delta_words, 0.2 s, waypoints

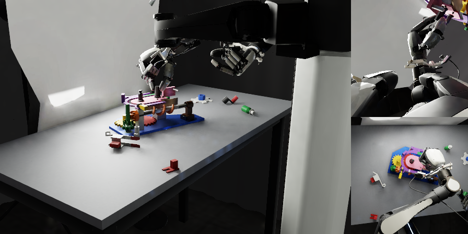R 145 260 1519, -100 -7 1, -4 40 -92, 30, tips -12 -100 80, -12 -44 85, -23 -74 14, -41 -74 7, -58 -73 -5. L -66 366 1472, 6 100 -6, -88 8 47, 18, tips 14 -93 77, 13 -49 76, 18 -72 14, 35 -73 4, 53 -71 -3. Camera 492, 0 31 95, 100 0 0

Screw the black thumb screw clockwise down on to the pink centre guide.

R near 1 tipaway 0 open 5t500500500i500499500 L right 1 down 4 near 1 cw 17 tipright 1 close 18t500500500m500500500r500500500
